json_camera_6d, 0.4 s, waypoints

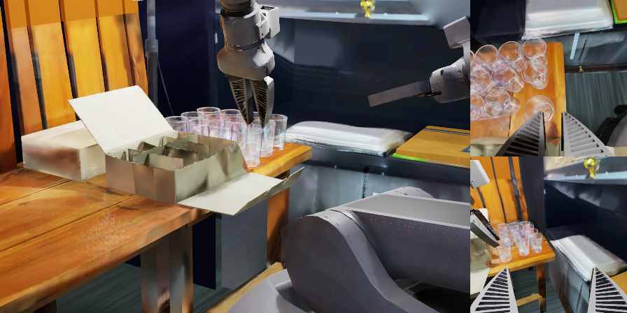R 302 -113 1392, -57 15 81, 79 -18 59, 119. L 42 -74 1452, 14 77 62, 84 25 -49, 25. Camera 448, 1 -96 -29
{"right": {"position": [0.302, -0.113, 1.392], "rotation": [-0.228, -0.974, 0.015, 0.790, -0.176, 0.587], "gripper": 0.119}, "left": {"position": [0.042, -0.074, 1.452], "rotation": [0.532, -0.590, 0.607, 0.835, 0.247, -0.492], "gripper": 0.025}}

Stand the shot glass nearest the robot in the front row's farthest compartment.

{"right": {"position": [0.302, -0.113, 1.392], "rotation": [-0.228, -0.974, 0.015, 0.790, -0.176, 0.587], "gripper": 0.119}, "left": {"position": [0.046, -0.038, 1.482], "rotation": [0.533, -0.586, 0.610, 0.835, 0.250, -0.490], "gripper": 0.024}}
